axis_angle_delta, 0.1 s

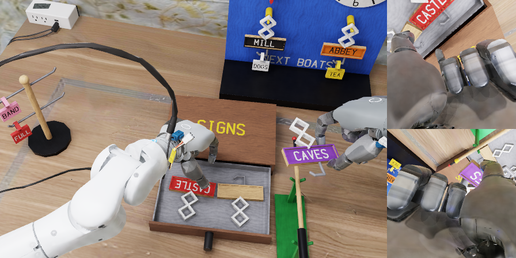R 520 -163 220, -3 15 -99, -92 -38 -3, 31, tips -44 -140 234, -42 -182 235, -15 -140 134, 6 -140 130, 26 -146 123. L 522 56 85, 0 -15 -99, 100 1 0, 46, tips -45 143 226, -45 200 227, -16 156 126, 5 157 121, 24 162 112. Camera 36 -18 883, 59 12 -80, 20 -98 0

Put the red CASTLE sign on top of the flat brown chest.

right position: 0.0 -0.6 0.0; rotation: -0.97 -0.18 0.17 2.6; gripper: 1.9; index: 0.0 -0.1 0.0
left position: -0.1 -0.3 -0.8; rotation: 0.95 0.20 -0.26 2.0; gripper: 4.8; thumb: 0.0 0.1 0.0
